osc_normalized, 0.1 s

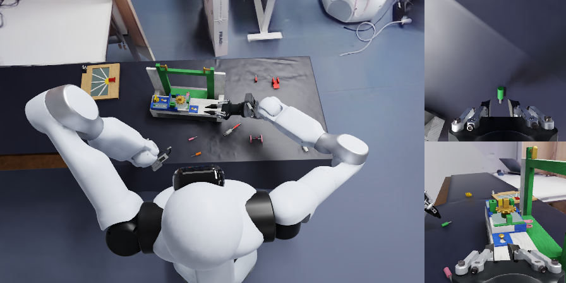R 509 -31 113, 27 90 -34, 95 -30 -3, 23. L 381 286 56, 42 27 -87, -57 82 -1, 29. Camera -28 -21 1167, 34 -2 -94, -9 -100 -1

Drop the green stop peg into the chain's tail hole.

[0.000, 0.000, 0.000, 0.000, 0.000, 0.000, 0.49, 0.000, 0.000, 0.000, 0.005, 0.002, -0.001, 0.33]
